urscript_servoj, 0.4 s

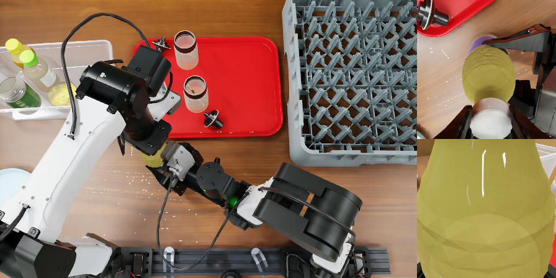R joints 58 111 30 68 1 -1, 235 134 93, 51 83 -23, 85 -53 0, 64. L joints -23 89 85 -85 0 7, 240 138 200, 0 -2 -100, -52 -85 2, 30. Camera 18 5 889, 31 1 -95, -1 -100 -2
servoj([1.0113, 1.9340, 0.5283, 1.1828, 0.0159, -0.0199]) # right
rq_move(83) # right
servoj([-0.4017, 1.5530, 1.4786, -1.4864, 0.0073, 0.1235]) # left
rq_move(174) # left

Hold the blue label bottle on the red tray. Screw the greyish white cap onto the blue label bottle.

servoj([1.0066, 1.9179, 0.5328, 1.1357, 0.0067, -0.0192]) # right
rq_move(194) # right
servoj([-0.4190, 1.5770, 1.4884, -1.4909, -0.0125, 1.1353]) # left
rq_move(179) # left
